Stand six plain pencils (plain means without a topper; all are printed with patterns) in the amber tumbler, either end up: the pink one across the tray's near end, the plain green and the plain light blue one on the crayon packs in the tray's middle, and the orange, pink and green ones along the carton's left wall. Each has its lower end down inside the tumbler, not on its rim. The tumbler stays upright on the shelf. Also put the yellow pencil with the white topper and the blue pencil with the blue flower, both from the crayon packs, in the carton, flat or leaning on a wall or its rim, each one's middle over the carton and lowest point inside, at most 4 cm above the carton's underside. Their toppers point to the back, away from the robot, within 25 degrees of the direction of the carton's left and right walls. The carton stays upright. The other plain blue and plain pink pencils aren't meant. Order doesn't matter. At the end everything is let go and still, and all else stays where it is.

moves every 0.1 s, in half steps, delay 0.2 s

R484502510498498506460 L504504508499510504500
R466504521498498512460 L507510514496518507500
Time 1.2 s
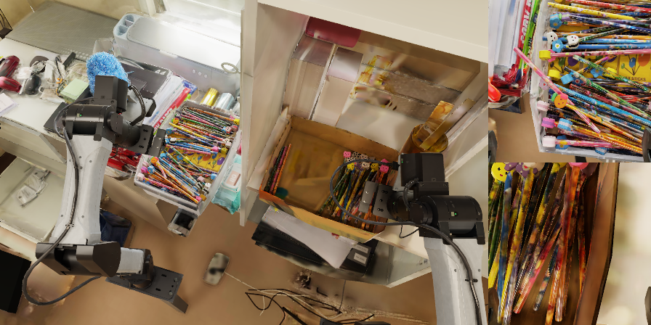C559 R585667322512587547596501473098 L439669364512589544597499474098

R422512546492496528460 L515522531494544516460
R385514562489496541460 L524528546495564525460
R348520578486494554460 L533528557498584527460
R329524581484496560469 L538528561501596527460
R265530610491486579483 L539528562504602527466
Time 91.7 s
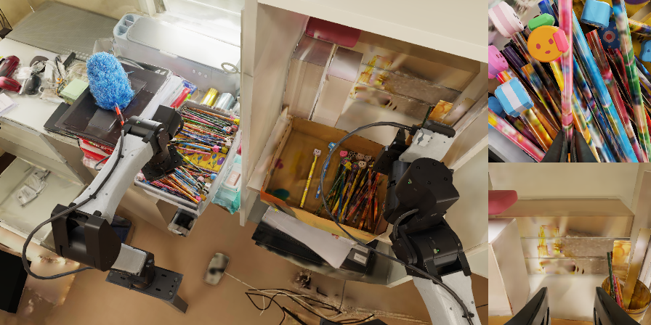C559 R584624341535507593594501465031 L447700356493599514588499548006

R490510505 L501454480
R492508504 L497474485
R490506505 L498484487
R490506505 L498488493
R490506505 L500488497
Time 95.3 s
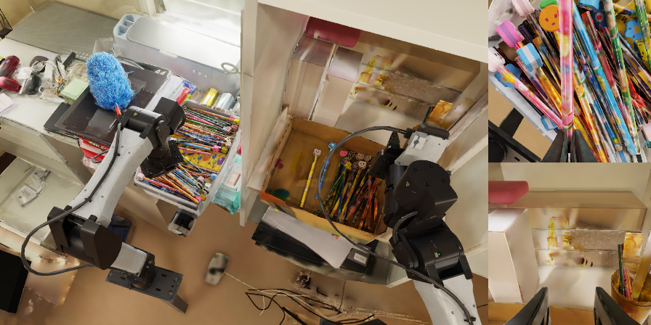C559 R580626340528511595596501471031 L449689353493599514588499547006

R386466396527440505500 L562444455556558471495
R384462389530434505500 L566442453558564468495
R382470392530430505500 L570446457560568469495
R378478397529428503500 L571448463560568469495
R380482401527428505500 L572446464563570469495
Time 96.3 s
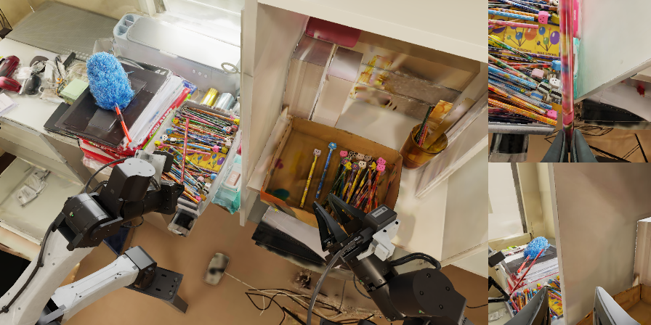C559 R534623302446488583583506555031 L466671331551563558586464464006

R503492497506500502500 L599426458573572470495
R507500504500504500500 L611422455573574470495
R507502504 L634426453570574470495
R507502504 L649428451568574469495
R507502504 L663432449562568464495
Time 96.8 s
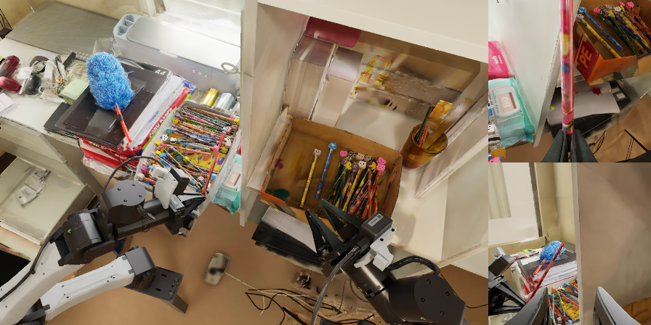C559 R532622299441485579579506561031 L481664322581536546556476421006

R507502504 L666432452555562457495
R507502504 L656428451544552448495
R506502502 L646416451536544442495
R507502504 L610416454528534442495
R507502504 L575420461521524447495
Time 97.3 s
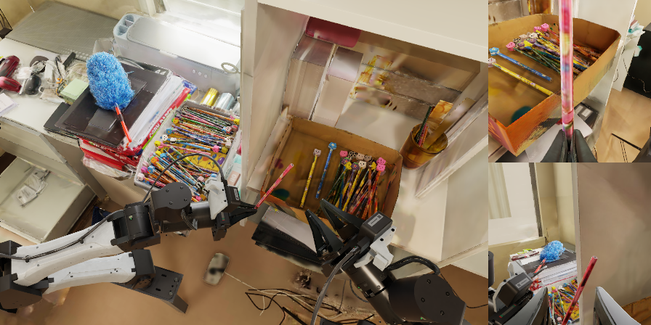C559 R532622299441485579579506561031 L512663314596520518520494402006

R507502504 L530424473517516455495
R507502504 L508436481514512465495
R507502504 L501466490510506479495
R506502502 L500492494504504493495
R506502502 L500500494504504495495
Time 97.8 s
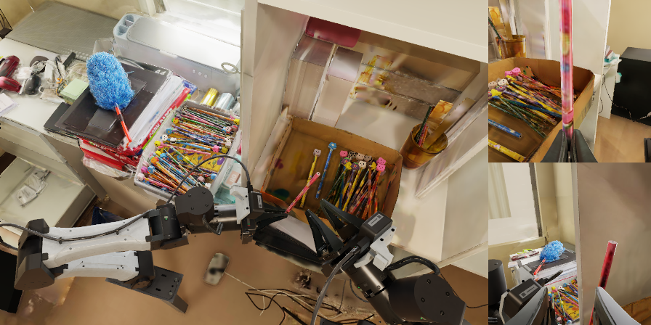C559 R532622299441485579579506560031 L525657310600501509509498400006

R506502502 L500500494504504495495
R506502502 L501500493504504495495
R504502501 L499500492504504495495
R506502502 L499500492504506495495
R506502502 L500500494504504495495
R506502502 L500498494504504495495
R506502502 L500498494504504495495
R506502502 L500498494502504494495
R506502502 L500498494502504494495
R504502501 L500498494502504494495
R506502502 L500498494502504494495
R506502502 L500498494502504494495
R507496519500498516508 L500498494502504494495
R508488533500494531508 L500494494504504493495
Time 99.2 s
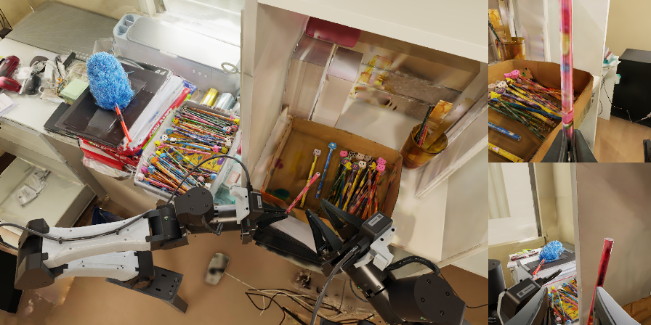C559 R532623299441485579580506560031 L525657310600501509509498400006

R504484545498494533505 L498488496504504493495
R492474540500488531500 L498486496502504494495
R477464533502486523500 L498488496504502495495
R471464531504488517500 L498490496
R478464513505490512500 L500490497
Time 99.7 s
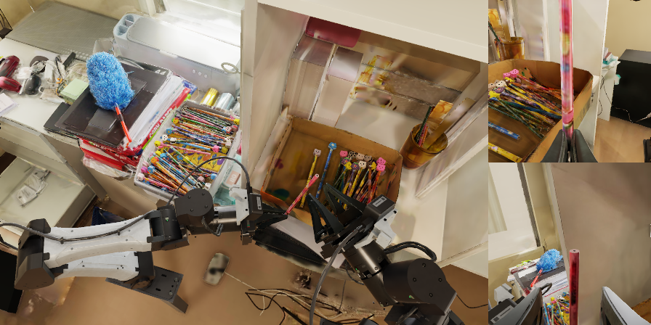C559 R533623308445481581580517558039 L525658310600500508508498400006

R493458499509494511500 L498490499
R506458492509498511460 L498490499
R513454488512498510460 L498490499
R513458488511500509483 L498490499
R509460486508496512494 L500494500
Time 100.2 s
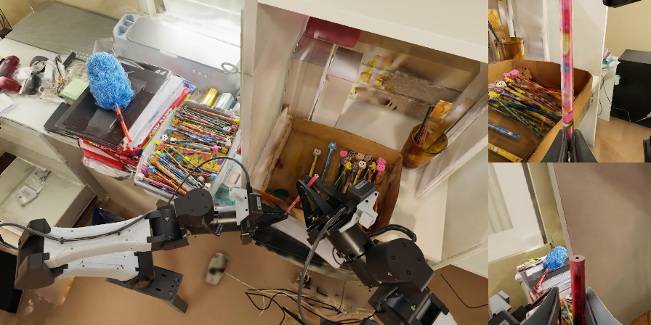C559 R528625313442483580577520561017 L525658310600500508508498400006

R507460485508496512494 L500494500
R509460486508496512494 L500494500
R507460485508496512494 L500494500
R507460485508496512494 L500494500
R507460485508496512494 L500494500503500497525
R507460485507496514494 L500494500503500497525
R509460486508496512495 L500496500501500498517
R509460486509498511495
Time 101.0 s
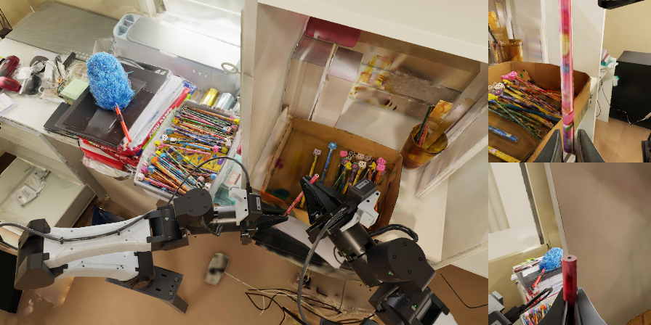C559 R529624313443482580578519560006 L525657309600499507507498400021

R509462486509498511495
R509462486509498511495
R510464488509498508495 L486500498
R510464488509500508495 L473500498
R530474507507516498495 L442504503497498503500
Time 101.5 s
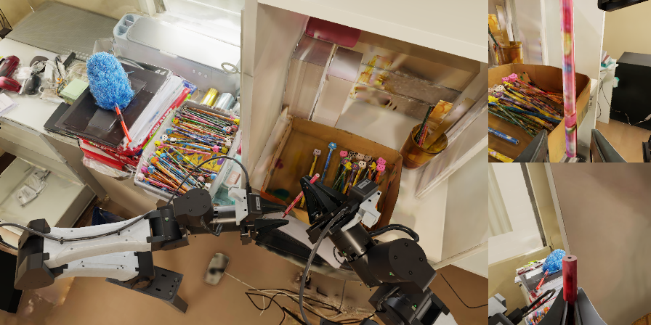C559 R529624313443481580577521560006 L525656309600498507507499400029

R550480524506532490495 L420510508491496508500
R588472554504554480495 L416526534471484522500
R619468577503572471495 L425544555449474535500
R642464589499584467495 L435566568430462546500
R648470591494588464495 L432566571420456548500
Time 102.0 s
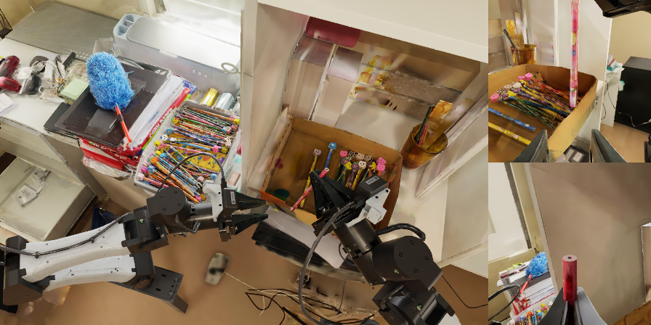C559 R533622315449482584583518553006 L514654311599496512512497401029

R650480593487588460495 L426574569416448547485
R654482591484588460495 L424580572414442545485
R655482586481586460495 L423586569417436542492
R657476578481584458495 L423590569418432541500
R656468569481578458495 L422582565419428537500
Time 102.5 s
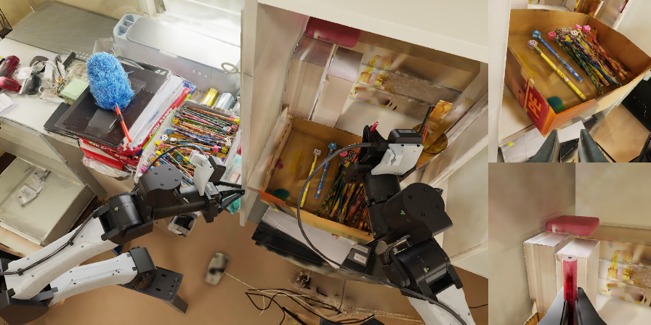C559 R563616339504493600600498496006 L500661327588531536546462420015

R652470565478574458495 L419572565423426532500
R641476559480566468495 L417564564427422527500
R630482557484560476495 L419564562431420526500
R616490551492552488495 L418560559435416524500
R608492549500548497495 L420556561439414522500
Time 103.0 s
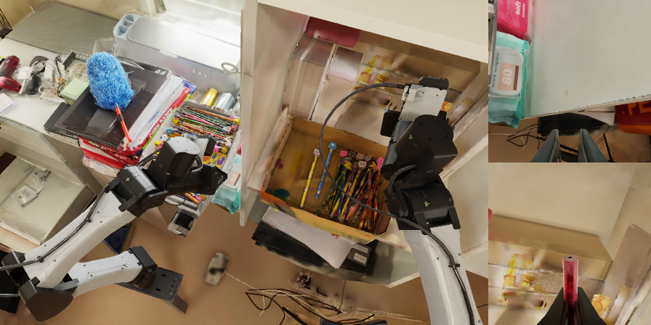C559 R591612357548498587584474453006 L489675343559567545581449471015

R600498543509544505495 L417556564444410523500
R597498540515542510495 L415554564447408526500
R583508529517536511495 L413556563453406528500
R570514520519528511495 L413556560454406532500
R550528506515518510495 L420560542460422532500
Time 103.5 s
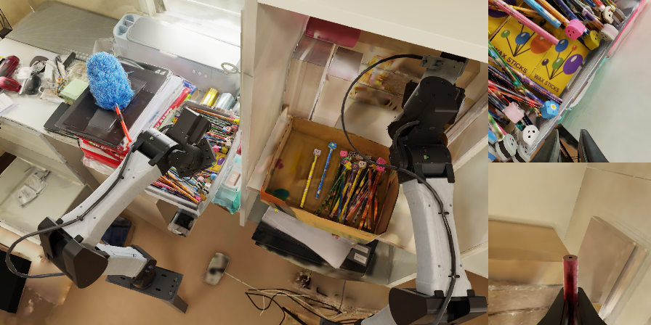C559 R611615369571500570568472432006 L477686360525588539586461534015

R537536500511512509495 L427560527464436533500
R528554500504508508495 L441550502472458526500
R524554499502506507495 L455534491479474522500
R524548494504504508495 L466516484487484515500
R523538488506502508495 L472506484490488512500
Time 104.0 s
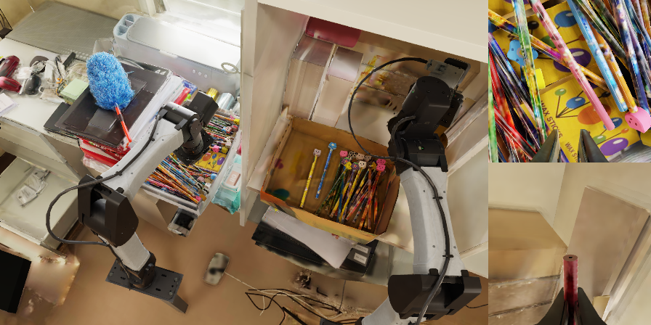C559 R618627373577504564562475426006 L469698371499597525569483570015

R522532487508502506495 L473504485491490511500
R520528488509500508495 L473504485491492511500
R515506489512500505495 L473504485491494511500
R510486488513500503495 L475504484491494511500
R506472487510500501495 L476504485491494511500
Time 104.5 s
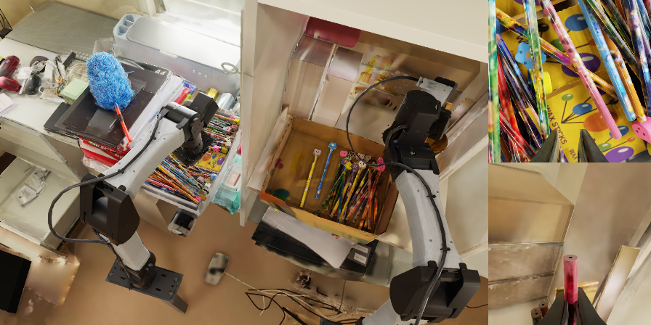C559 R622642374578512562562473427006 L468698371497597524567484573015

R504474485506498500495 L476504485490494512500
R504474485 L476504485491494511500
R504474485 L476504485491494511500
R506474484 L476502485491494511500
R507474482 L476502485491494511500
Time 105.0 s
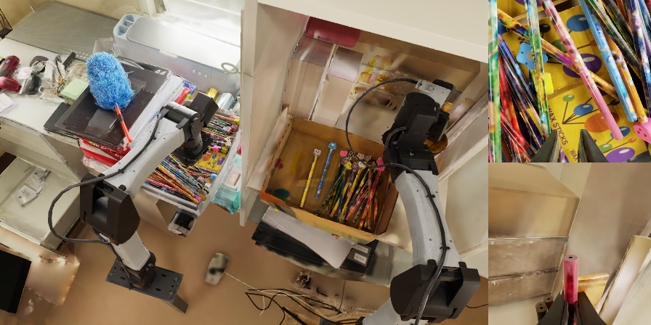C559 R622644375577513563564474428006 L468698370497597524567484573015

R507474482 L476502485491494511500
R506476484 L476502485491494511500
R505482488 L476502485491494511500
R505486491 L479502488492494509500
R504488493 L486502491495496506500
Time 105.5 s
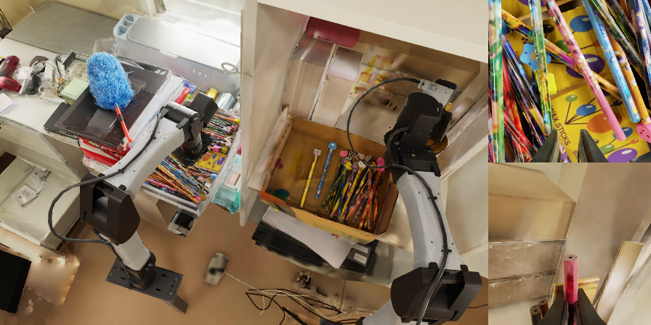C559 R622642374577512563564475427006 L467699370496597522567486573015

R504488493 L492500494496498505500
R504488493 L495500496
R502490494 L497500497
R502490494 L497500497
R501492496 L497500497
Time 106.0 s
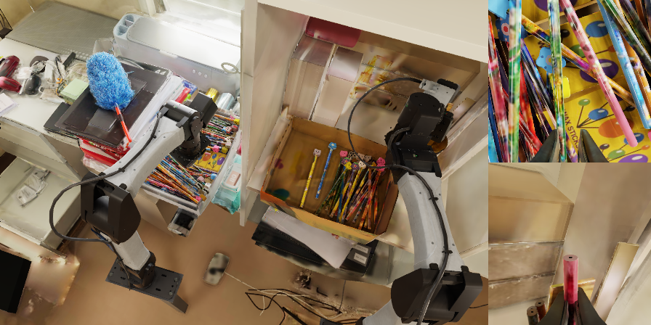C559 R622641374577512563564475427006 L465699369493598520566490575015

R501492496
R501492496
R501492496
R501492496
R501492496
